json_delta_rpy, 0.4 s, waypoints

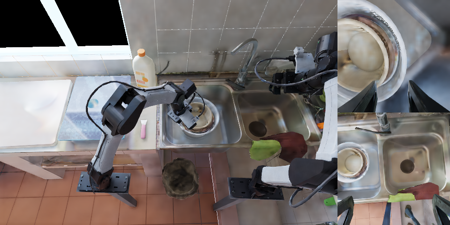R 276 -354 489, 48 0 -88, 1 -100 1, 98. L 311 -17 187, 4 -24 -97, -67 71 -20, 41. Camera -157 31 1011, 52 2 -85, 4 -100 -1

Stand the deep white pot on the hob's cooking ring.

{"left": {"position": {"x": -10.3, "y": 5.3, "z": -73.6}, "rotation": {"roll": 4.2, "pitch": -6.4, "yaw": 1.0}}}
